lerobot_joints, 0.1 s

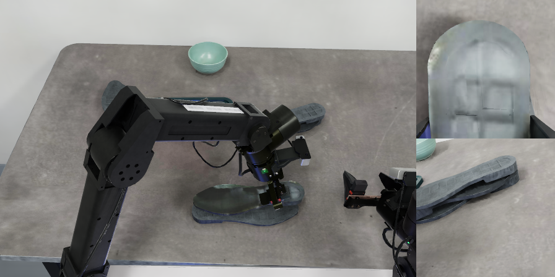R joints 5 0 0 -12 -12 15, 235 -255 116, 93 26 -26, 19 -94 -29, 88. L joints -56 113 84 -42 9 26, 230 -75 65, 5 -34 -94, -99 -12 -1, 54. Camera -318 63 822, 68 1 -73, 2 -100 0
{"right_j1.pos": 5.2, "right_j2.pos": 0.0, "right_j3.pos": 0.0, "right_j4.pos": -11.7, "right_j5.pos": -12.0, "right_j6.pos": 15.1, "right_grip.pos": 100, "left_j1.pos": -55.9, "left_j2.pos": 113.2, "left_j3.pos": 84.3, "left_j4.pos": -42.1, "left_j5.pos": 8.7, "left_j6.pos": 26.0, "left_grip.pos": 61}

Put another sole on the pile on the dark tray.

{"right_j1.pos": 5.2, "right_j2.pos": 0.0, "right_j3.pos": 0.0, "right_j4.pos": -11.7, "right_j5.pos": -12.0, "right_j6.pos": 15.1, "right_grip.pos": 100, "left_j1.pos": -55.0, "left_j2.pos": 112.0, "left_j3.pos": 85.6, "left_j4.pos": -44.7, "left_j5.pos": 9.5, "left_j6.pos": 27.0, "left_grip.pos": 15}
